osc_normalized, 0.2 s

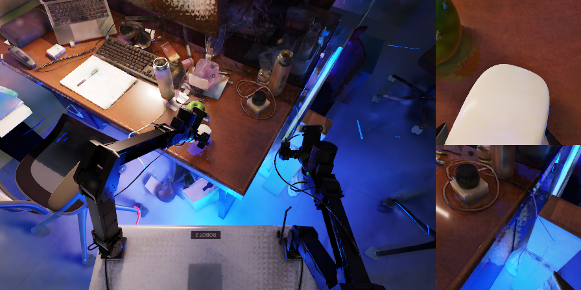R 316 -316 169, 89 -1 -46, 0 -100 2, 86. L 420 41 50, 54 -31 -78, -55 -83 -5, 68. Camera -111 -26 872, 50 -2 -87, 0 -100 2

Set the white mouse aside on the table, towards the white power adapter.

[-0.061, -0.021, 0.014, 0.012, -0.029, -0.010, -0.95, 0.153, -0.284, -0.037, -0.069, -0.067, 0.124, -0.01]
